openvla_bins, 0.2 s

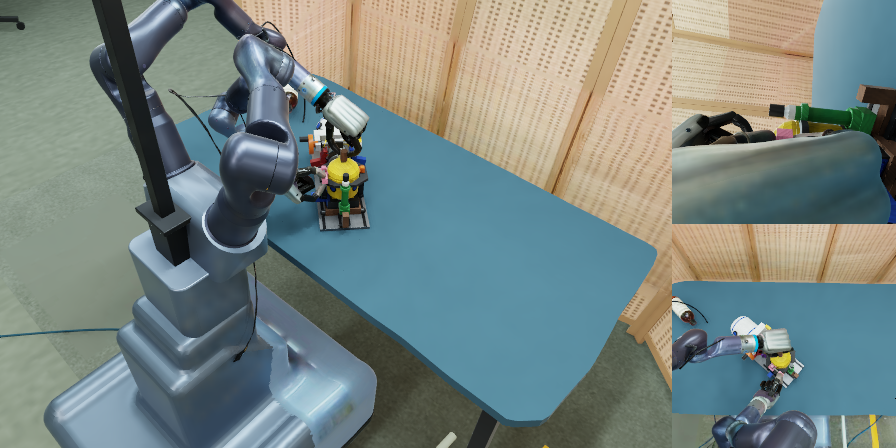R -31 -111 1351, 99 -9 11, 0 79 61, 14, tips -9 94 113, -27 109 145, -30 77 98, -43 78 81, -58 81 72. L 19 -176 1364, -10 86 49, 91 28 -31, 18, tips -3 93 113, 16 110 146, 17 78 90, 32 83 76, 51 85 69. Camera 994, 1 -72 -69

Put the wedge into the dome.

129 128 130 128 128 129 0 128 128 128 128 128 128 128 128 128 128 128 128 128 128 128 128 129 127 128 128 128 0 128 128 128 128 128 128 128 128 128 128 128 128 128 128 128
